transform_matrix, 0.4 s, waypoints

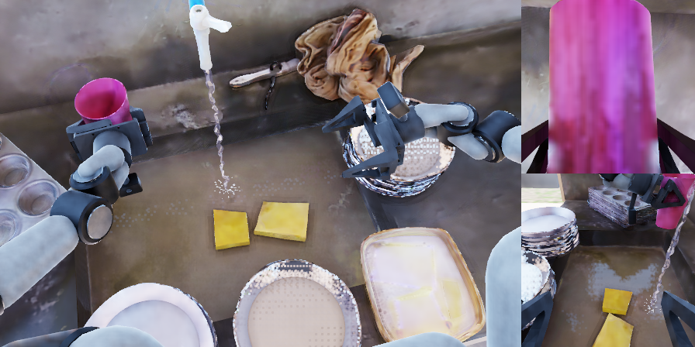R 393 -153 277, -4 98 -21, 100 4 0, 89. L 564 214 257, 93 7 -35, -8 100 -1, 78. Camera 22 70 906, 49 -12 -86, -24 -97 0
right matrix: -0.009 0.999 -0.039 0.393 0.212 0.040 0.976 -0.153 0.977 0.001 -0.212 0.277; gripper: 0.089
left matrix: -0.348 -0.080 0.934 0.564 -0.034 0.997 0.073 0.214 -0.937 -0.006 -0.350 0.257; gripper: 0.078

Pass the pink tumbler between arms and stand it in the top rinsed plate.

right matrix: -0.009 0.999 -0.038 0.393 0.214 0.039 0.976 -0.152 0.977 0.001 -0.214 0.276
left matrix: -0.344 0.143 0.928 0.528 0.042 0.990 -0.137 0.177 -0.938 -0.008 -0.347 0.274; gripper: 0.072
